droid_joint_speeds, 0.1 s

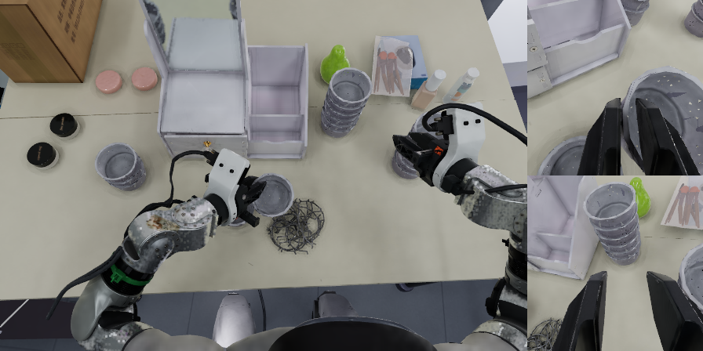R joints -38 -52 -10 -15 109 71 -40, 342 -150 189, 76 38 -52, 30 -93 -23, 28. L joints -23 55 -8 -32 -88 57 19, 289 80 103, 62 -57 -54, -55 -81 22, 11. Camera 70 62 694, 37 2 -93, 5 -100 0

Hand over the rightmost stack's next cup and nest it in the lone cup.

[-0.58, -0.61, 0.47, 1.35, -1.15, 0.15, 1.60, 0.63, 0.26, 0.38, 0.28, 0.21, -0.11, 0.22, -0.52, 1.00]
